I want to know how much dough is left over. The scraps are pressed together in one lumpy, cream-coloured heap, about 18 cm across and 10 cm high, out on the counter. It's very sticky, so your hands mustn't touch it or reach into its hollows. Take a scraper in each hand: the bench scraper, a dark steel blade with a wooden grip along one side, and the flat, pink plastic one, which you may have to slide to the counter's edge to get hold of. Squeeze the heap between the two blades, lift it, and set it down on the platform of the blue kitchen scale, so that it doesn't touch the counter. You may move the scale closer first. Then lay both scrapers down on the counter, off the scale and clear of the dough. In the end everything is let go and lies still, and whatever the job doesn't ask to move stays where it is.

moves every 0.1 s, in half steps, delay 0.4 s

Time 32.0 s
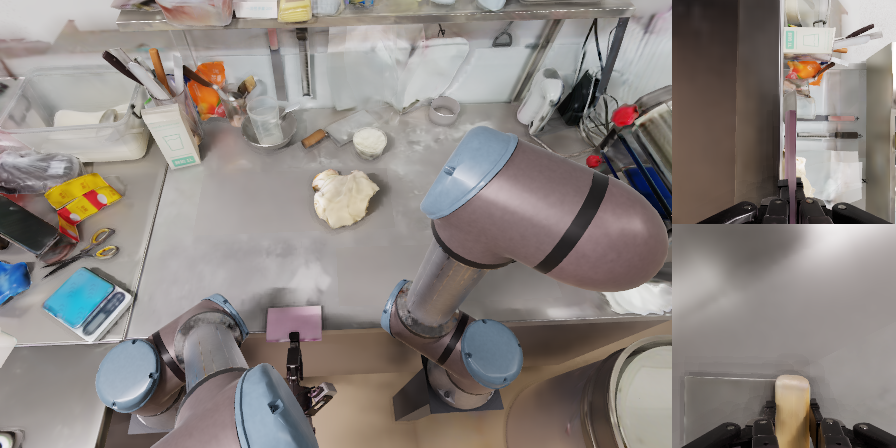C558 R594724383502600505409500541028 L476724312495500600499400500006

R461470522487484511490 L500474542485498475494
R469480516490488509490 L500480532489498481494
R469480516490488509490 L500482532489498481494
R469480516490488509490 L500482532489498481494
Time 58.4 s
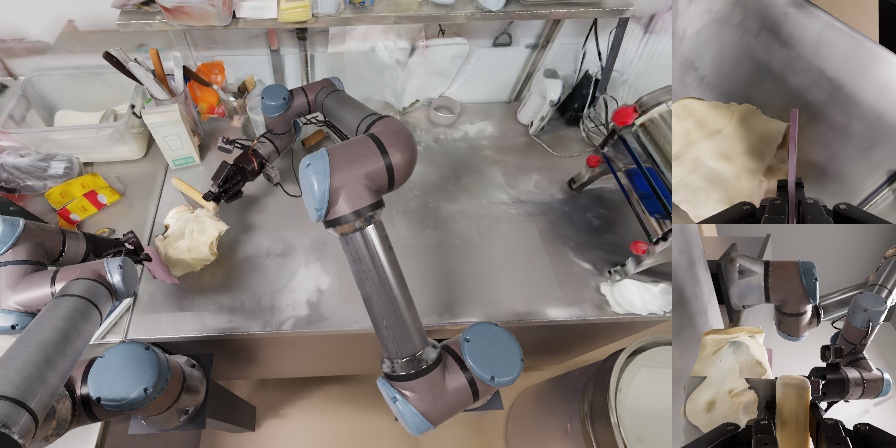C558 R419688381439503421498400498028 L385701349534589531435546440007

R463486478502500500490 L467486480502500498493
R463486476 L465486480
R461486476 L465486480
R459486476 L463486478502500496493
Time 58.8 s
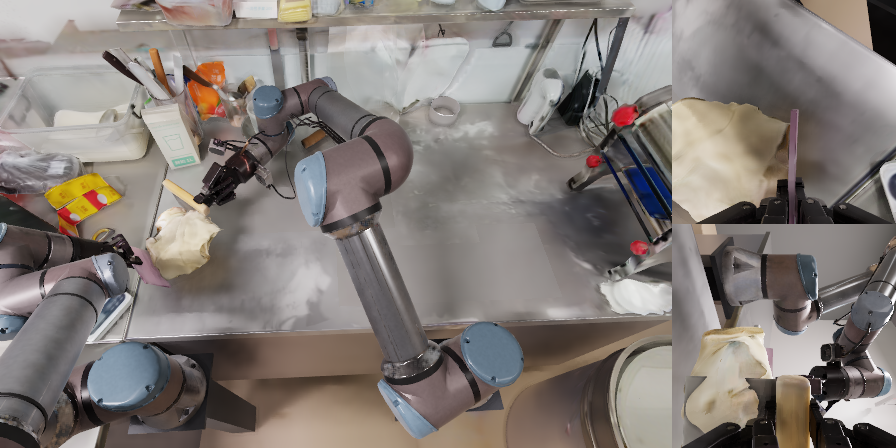C558 R414687378439503421498400497028 L381700346534588532435547440007

R459486474 L461486478
R463488478 L467486480
R463488476502498498490 L467488480
R463490476 L465490480
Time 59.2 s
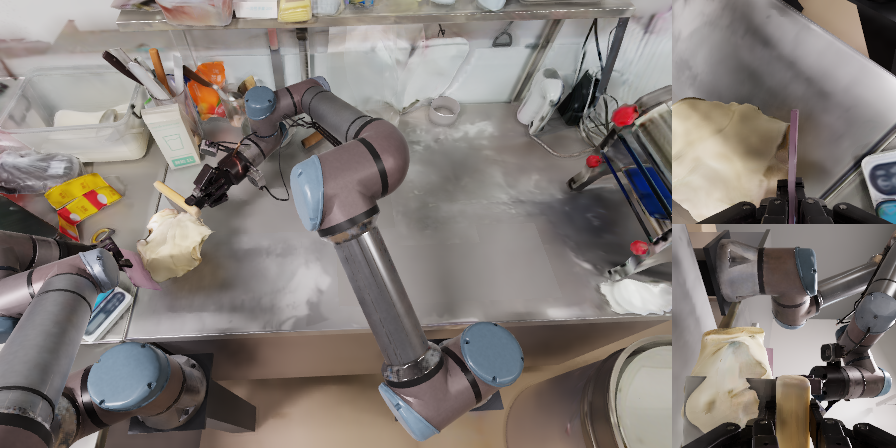C558 R410685375439504421498400497028 L376698343534588533435547441007

R461492476 L463492480
R459492474 L461494478504500498493
R457492474 L461494478
R463494478 L467496480
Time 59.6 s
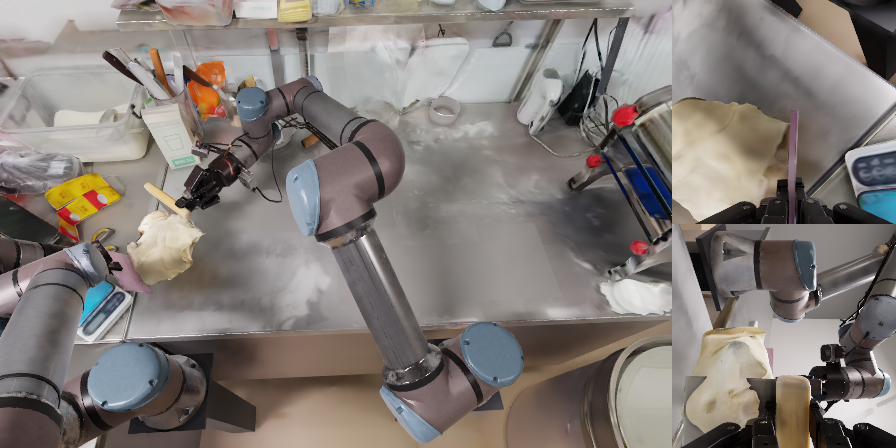C558 R406684373439504421497400496028 L372697341535588533435548441007

R463498478 L467496480
R463502478 L467498480
R461504476500500498490 L465500478
R459504476 L463500478502500498493
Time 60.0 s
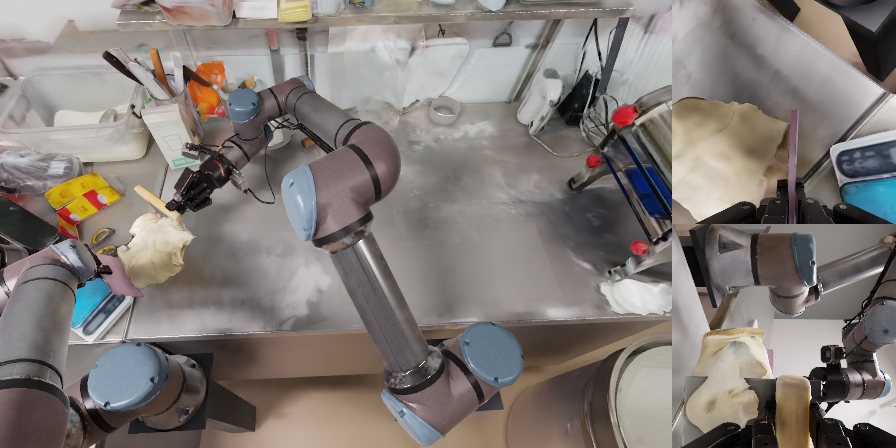C558 R401682370439505421497400495028 L367696338535587534436549441007

R457506474 L461500476
R463506478 L467500480
R463506478 L467500480
R463506478502500498490 L467500480502500496493
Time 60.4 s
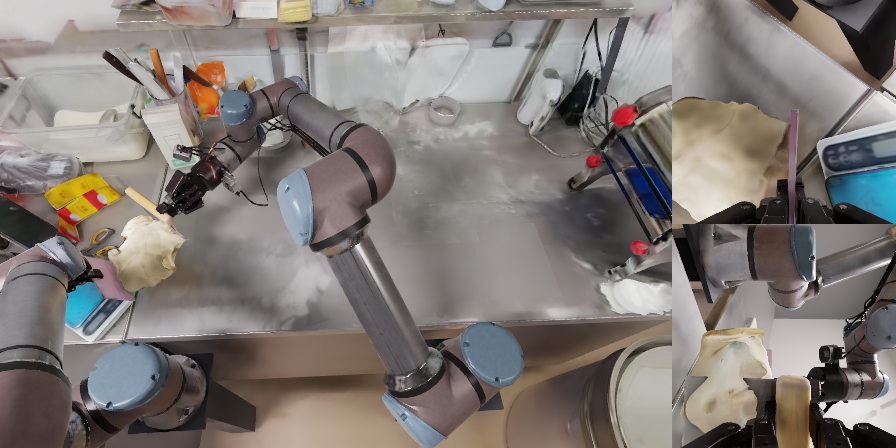C558 R397682367439506421497400495028 L363696336536587534436549442007

R461506478 L465500478
R459506476 L463500478
R457504474 L461500476
R463502478 L469500480
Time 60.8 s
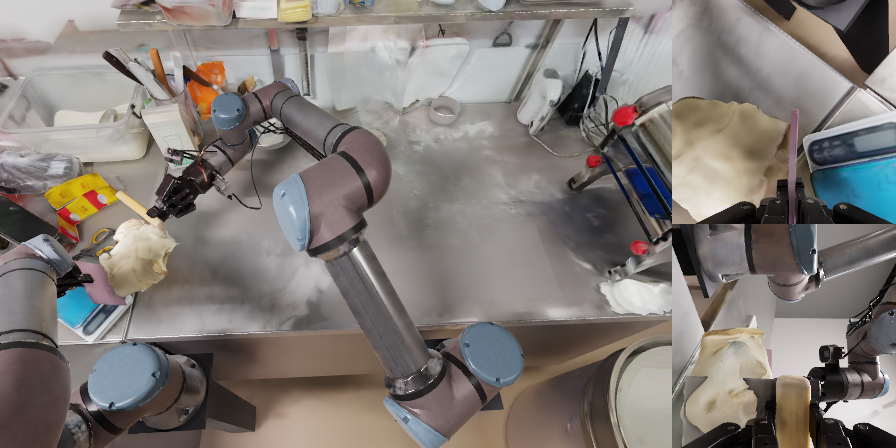C558 R392682365439506421497400495028 L358696333536587535436550442007

R463502478 L467500480
R463504478 L467502480502500498492
R461506478 L465502478
R457504476 L463502478
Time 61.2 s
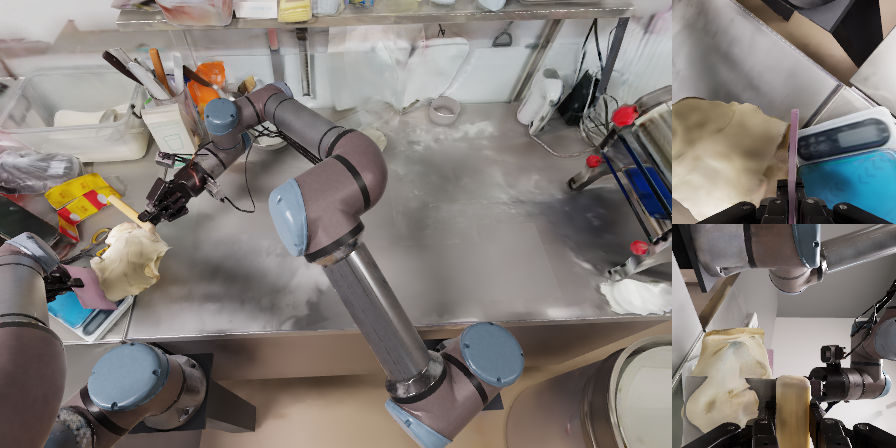C558 R388682362439507421496400494028 L354696330537586535436551442007

R457504474502500498490 L461502476504500498493
R463504478 L467500480
R463506478 L467500480
R463504478 L467500480
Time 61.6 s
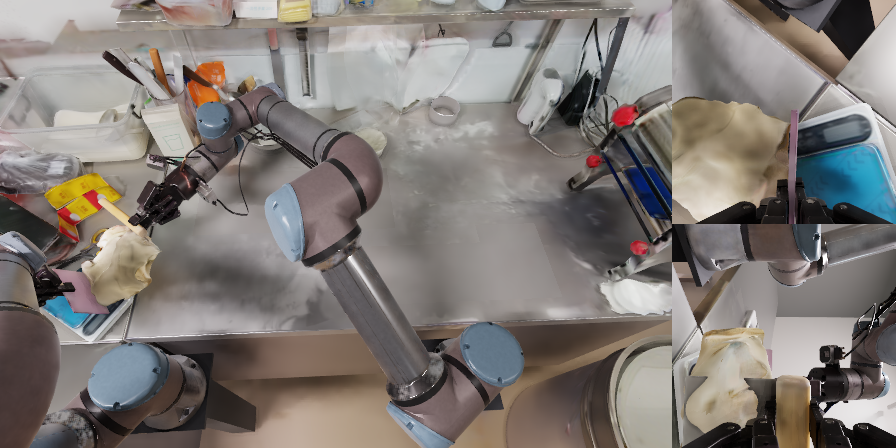C558 R383681359439507421496400494028 L349697328537586535436551442007

R461500476 L465500480
R459500474 L463500478502500496493
R457500474 L461500476
R463502478 L469502480
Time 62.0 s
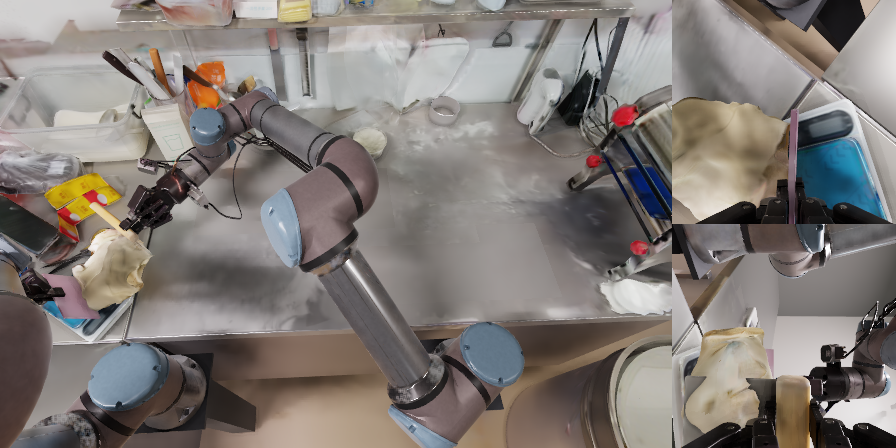C558 R379682357439508421495400493028 L345697325537585536436552443007

R463506480 L467500480
R463506480 L467500480
R459506478 L465500478
R459506476 L463500478
